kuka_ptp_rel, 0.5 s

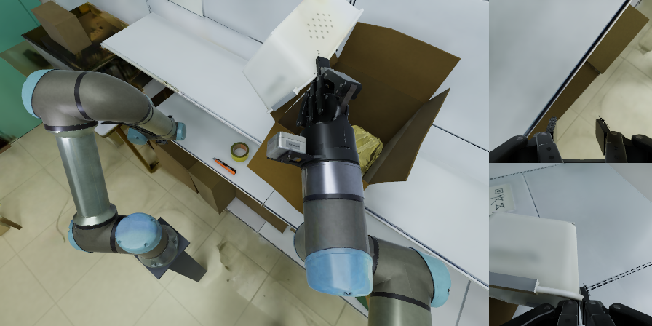R joints 109 -110 114 -196 -73 112, 386 47 903, 79 58 20, 3 -36 93, 5. L joints 124 -54 119 -163 -92 -94, 385 717 123, 12 5 -99, -78 -62 -13, 47. Camera 51 -58 1172, 39 30 -87, 61 -79 0

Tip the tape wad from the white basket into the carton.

R: PTP_REL {A1 12.27, A2 1.10, A3 2.90, A4 -15.30, A5 3.52, A6 -27.26}
R: GRIP(0.0)
L: GRIP(46.1)
